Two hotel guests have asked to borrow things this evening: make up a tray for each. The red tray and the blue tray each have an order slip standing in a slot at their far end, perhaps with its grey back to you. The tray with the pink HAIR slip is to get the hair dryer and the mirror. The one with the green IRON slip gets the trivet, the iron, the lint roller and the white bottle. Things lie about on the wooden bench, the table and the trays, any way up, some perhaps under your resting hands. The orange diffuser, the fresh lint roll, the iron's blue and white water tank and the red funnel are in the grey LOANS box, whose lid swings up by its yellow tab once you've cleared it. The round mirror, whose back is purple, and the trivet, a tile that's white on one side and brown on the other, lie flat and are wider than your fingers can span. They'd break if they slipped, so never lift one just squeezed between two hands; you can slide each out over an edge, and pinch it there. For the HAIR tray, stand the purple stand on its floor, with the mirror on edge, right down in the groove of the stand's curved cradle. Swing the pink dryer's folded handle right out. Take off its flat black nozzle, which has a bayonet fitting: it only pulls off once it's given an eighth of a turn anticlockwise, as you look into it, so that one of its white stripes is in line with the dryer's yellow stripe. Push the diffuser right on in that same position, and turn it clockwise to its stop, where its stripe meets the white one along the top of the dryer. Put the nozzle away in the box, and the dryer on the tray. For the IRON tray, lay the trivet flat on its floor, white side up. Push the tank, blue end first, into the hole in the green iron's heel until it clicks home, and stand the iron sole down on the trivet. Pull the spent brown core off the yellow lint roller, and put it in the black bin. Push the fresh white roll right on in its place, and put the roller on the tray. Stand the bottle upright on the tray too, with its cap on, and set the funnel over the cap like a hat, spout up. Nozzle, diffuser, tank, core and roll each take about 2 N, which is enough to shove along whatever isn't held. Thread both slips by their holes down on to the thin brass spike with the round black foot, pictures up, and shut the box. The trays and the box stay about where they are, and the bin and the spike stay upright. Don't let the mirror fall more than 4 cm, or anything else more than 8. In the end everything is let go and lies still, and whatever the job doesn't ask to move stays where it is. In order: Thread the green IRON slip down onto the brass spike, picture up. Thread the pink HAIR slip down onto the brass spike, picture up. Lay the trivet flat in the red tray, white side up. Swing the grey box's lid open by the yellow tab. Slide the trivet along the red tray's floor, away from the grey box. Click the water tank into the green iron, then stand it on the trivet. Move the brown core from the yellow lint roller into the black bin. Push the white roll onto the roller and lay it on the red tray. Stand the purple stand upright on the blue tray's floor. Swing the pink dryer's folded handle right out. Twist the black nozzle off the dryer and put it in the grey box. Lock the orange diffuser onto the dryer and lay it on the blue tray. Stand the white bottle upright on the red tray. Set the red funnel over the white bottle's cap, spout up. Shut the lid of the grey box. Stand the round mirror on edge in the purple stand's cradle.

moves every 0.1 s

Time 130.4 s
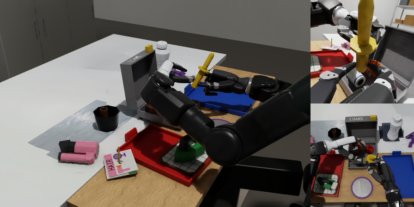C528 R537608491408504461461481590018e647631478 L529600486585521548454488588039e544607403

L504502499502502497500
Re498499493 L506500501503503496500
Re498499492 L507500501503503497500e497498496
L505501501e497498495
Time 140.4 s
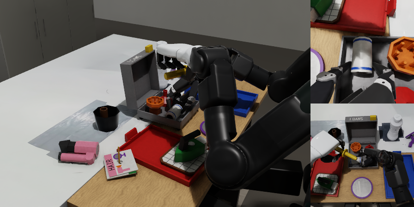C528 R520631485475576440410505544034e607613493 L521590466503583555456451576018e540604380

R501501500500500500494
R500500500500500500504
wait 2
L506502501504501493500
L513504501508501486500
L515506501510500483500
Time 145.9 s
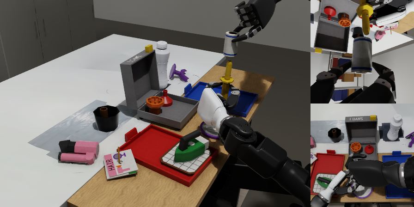C528 R556565468422563500501501400034e611535547 L555600468551471581415496553018e600632387

hold
hold
R501502499
R501504497501499499500
R501506495e499485496
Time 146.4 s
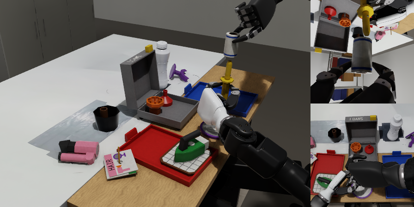C528 R556566468423563500502502400034e611535547 L555600468551471581415496553018e600632387

R501506495502499499500e499481495
R500499498
R499496499
R499497499
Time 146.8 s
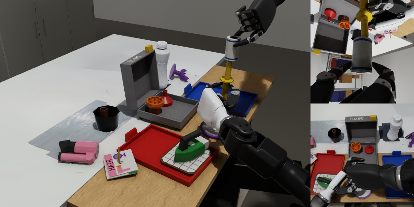C528 R557568467423564501503505400034e611531546 L555600468551471581415496552018e600632387

R499498499
hold
hold
hold
hold
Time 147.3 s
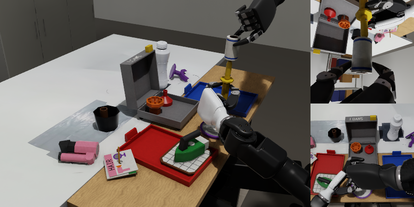C528 R557567467423563500503504400034e611531545 L555600468551471581415496552018e600632387

hold
R500504500500503500500
R500507500500505500500
R501509499500504500500
R501509498e497494496
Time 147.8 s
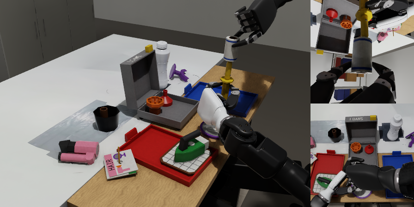C528 R556569467422563504497504400034e610531545 L555600468551471581415496552018e600632387

R501510499e499493498
R501509500
R501505500
R501504501
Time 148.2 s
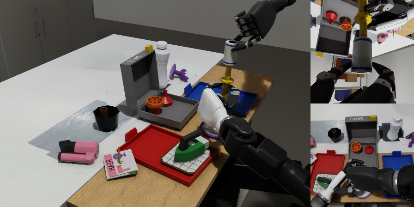C528 R556571467422562505497504400034e609530544 L555601468551471581415496553018e600632387

R501503501
R501502500
R501502500
R501502500
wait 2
R500509501500501500500
R500518501
R500523501500502498500
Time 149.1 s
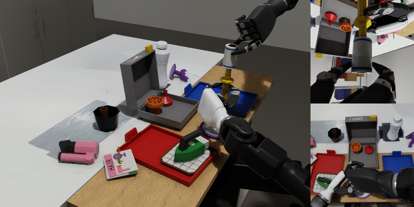C528 R556574467421562505497504400034e609533544 L555600468551471581415496553018e600632387

R500522501500503498500
R500516501
R501514501
R500511500
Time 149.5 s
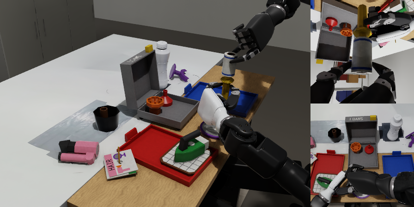C528 R556580467422562506495504400034e607537544 L555601468551471581415496553018e600632387

R500511501e498505499
R500510501
R501509502
R501509501
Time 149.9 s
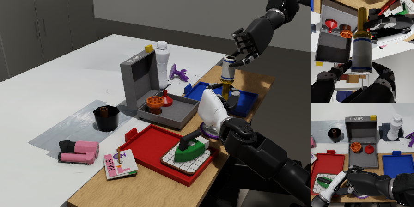C528 R556582467422562506495504400034e606539544 L555601468551471581415497553018e600632387

R501510501
R501509502
R501507502 L500498501
R501506502 L501498501
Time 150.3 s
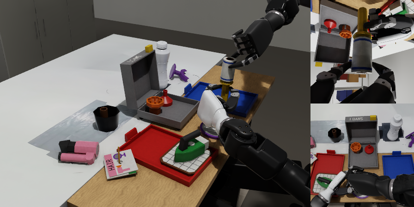C528 R556583467421561506495503400034e606541544 L555602468551472581415497552018e600632386

R501506502 L501498501
R501505502 L500498500
R501504501
R501503501
R501503501
R501503501
R501502501
R501502501
R501502501
R501499501
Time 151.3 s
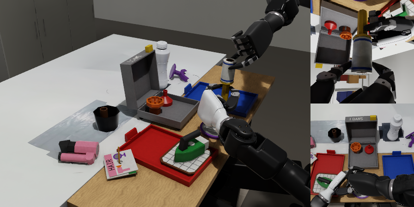C528 R556584467422562506495503400034e606541544 L555602468551472581415497553018e600632386

R501496501
R500492501
R500490500
R500489500
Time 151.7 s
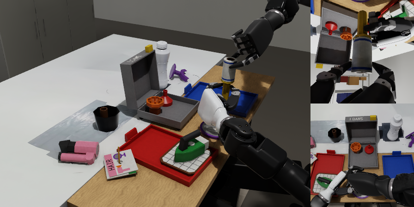C528 R556583467423563506495504400034e606539544 L555601468552471580416496553018e599632387

R499491500500500501526
R499492500500500502526 L499503500
R498492500499500503515 L499504500
R497491499499500503505 L502504502
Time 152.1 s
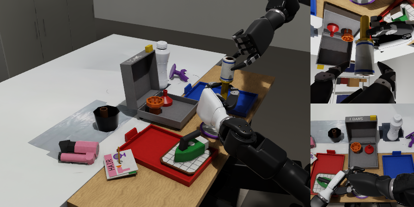C528 R557583467424565507495505400050e607538544 L554600467551471581415495552018e599632387

R496491498499500503500 L502503501
R496490498499500503500 L502503501
R497493498 L501502501
R498495499
R499497499
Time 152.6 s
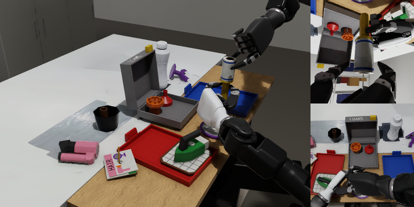C528 R557583467424564507494504400050e607538544 L554600467551471581415496552018e599632387

R499497499
R499498499
hold
hold
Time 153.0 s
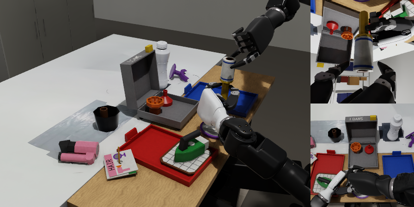C528 R557582467423564507494504400050e607537544 L554600468551471581415496552018e599632387

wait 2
R500500500
R509493500
R518485499
R520484506497504501500 L491501498493501505500
R515487514494508500500 L481503495486501509500
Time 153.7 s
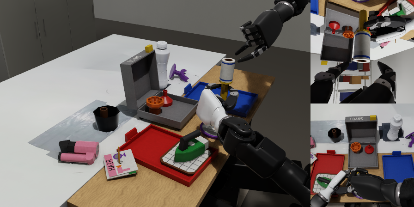C528 R562577468423564508491501400050e609535545 L553602468552477582415498553018e596632386

R508497522490512498500 L475500493484501513500
R501503527488514498500 L473499493484501514500
R500510530488516497500 L472500494484501514500
R500511531488516496500e525534518 L471501494484501514500
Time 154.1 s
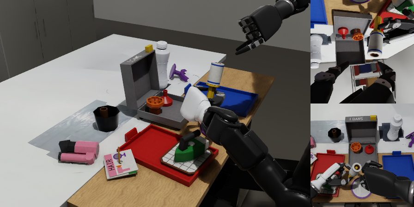C528 R562576476426566511473486405051e617540551 L543604465554505584416496554018e579628380

R499511530487516496496e525538516 L470503494483501514500
R499514531486517496500 L468506494483501514500
R499517531487517496500 L467508493484501513500
R498516532487517496500 L467510492484501513500
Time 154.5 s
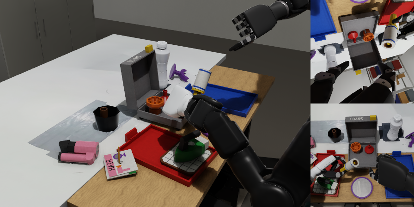C528 R561579487430570514454471416051e626551555 L531608463551533579417494556018e564622377

R497516532487517496500e526539507 L468512490483501514500
R497516532487516496500e525543505 L468513489483501513500e475485500
R498522530486516495500 L469514489483501513500e479486503
R498524530486516495500 L470512490485501512500
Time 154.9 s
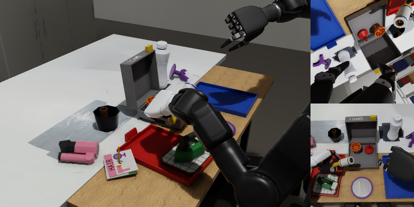C528 R559582498435574516437458435050e634563557 L519615458543560567419494558018e554616375

R496521530486516497500e521537498 L472513490484502512500
R494520530487516497500e520540495 L470514488483502512500
R495525529486516496495 L470513488483502512500
R495526526485515496495 L470512488483502512500e482485503
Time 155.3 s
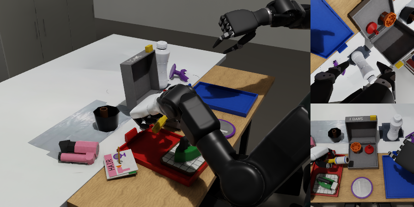C528 R556587510440578516424450458048e641575556 L507622454533580550421494561018e547609374

R494523527486515498500e513536489 L469511489483502512500e484486506
R493522526486515498500e510540485 L469511491484501511500
R493527524485515497500 L468510492484501512500
R493528523485515497500 L467510492484501512500
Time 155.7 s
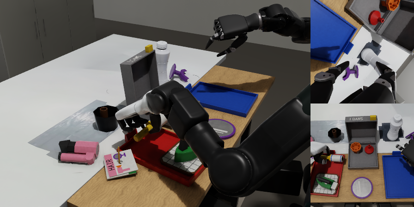C528 R552593521443581514418445485047e644586552 L495628449519594529422496563018e541605377

R492525524486515498500e503534481 L480504496491501507500
R491522523486515499500e500537478 L492498500498501503500
R491526520485514498494 L498496501
R491527519485514498494 L498497500
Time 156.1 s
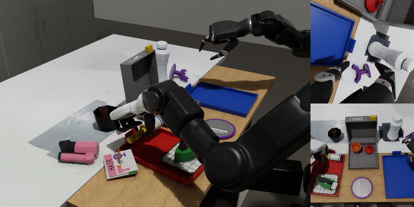C528 R548600532446583511418445512042e644597545 L492629449516596524423497564018e539602378

R490523522486515499500e493529476 L499498500
R490522521486515500500e489530472 L499498501
R489525517485514499500 L499498501
R490525516485514499500
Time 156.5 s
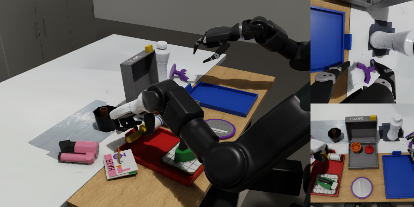C528 R544606543447584508424448539041e640605537 L492629449515596524423496564018e539602378

R489521519485515500500e481522470
R488521517485514500500
R488523514484513499500
R488520516485514500500e473512470
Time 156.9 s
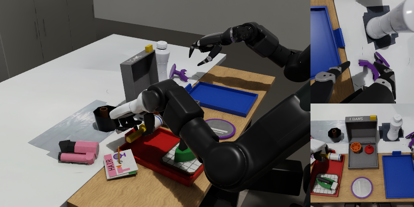C528 R542613553448585504436457564041e633611528 L492629449515596524423496564018e539602378

R487518518485515501500e470509469
R484517512485513501500
R484517511485512500500
R485513515486513501500
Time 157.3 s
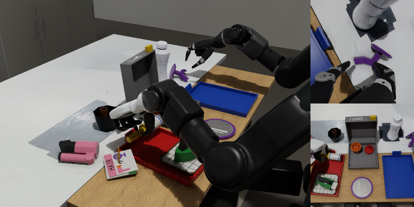C528 R538620563448585499451471582041e623612520 L492629449515596524423496564018e539602378

R488507508491508501500e474496480
R488506505493507502500e476494483
R487507505492507502500
R488508507491508501500
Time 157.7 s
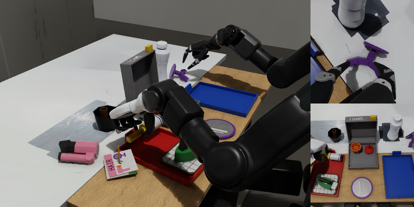C528 R536624567446584496463481591041e614610515 L492629449515596524423496564018e539602378

R492503505495505500500
R493500504497503501500
R494501505497504501500e483492489
R495503507496505500500e482491488
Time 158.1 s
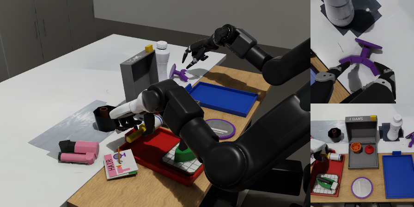C528 R536625572446584496471486595041e610607513 L492629449515596524423496564018e539602378

R490502499495502502500
R490501499497501502500
R494502504497503501500
R495502505497503500500e485489492
